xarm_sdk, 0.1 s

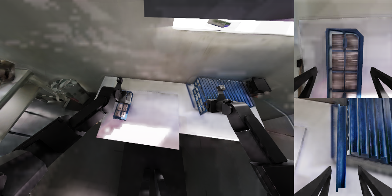R 471 -326 108, 54 5 -84, 10 -100 1, 48. L 491 210 109, 34 -5 -94, -13 -99 1, 98. Base. Camera 218 26 634, 47 5 -88, 4 -100 -3
right.set_servo_cartesian([470.9, -325.9, 108.0, 179.6, -32.8, 5.7])
right.set_gripper_position(409)
left.set_servo_cartesian([491.2, 210.4, 108.9, 179.3, -19.9, -7.1])
left.set_gripper_position(834)
base.move(0.0, 0.0, 0.0)

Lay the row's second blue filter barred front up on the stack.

right.set_servo_cartesian([470.9, -326.5, 109.1, 179.6, -32.8, 5.7])
right.set_gripper_position(426)
left.set_servo_cartesian([492.1, 211.1, 110.5, 179.6, -20.0, -7.6])
left.set_gripper_position(850)
